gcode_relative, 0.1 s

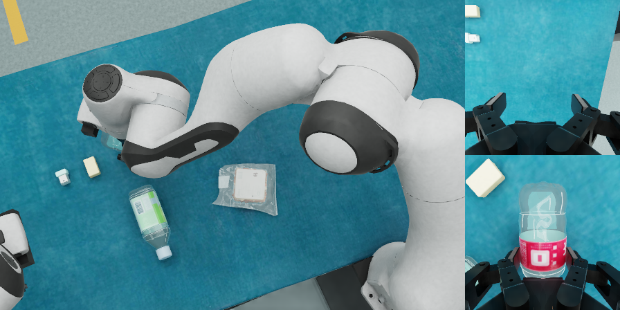R 491 155 41, 0 -2 -100, 80 -61 1, 58. L 305 440 200, 0 -1 -100, -100 0 0, 85. Camera 60 100 1191, 27 -10 -96, -39 -92 -1

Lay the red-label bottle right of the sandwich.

T1 G91 G1 X0.0 Y0.0 Z0.0 A0.1 B0.0 C0.0 S18.4
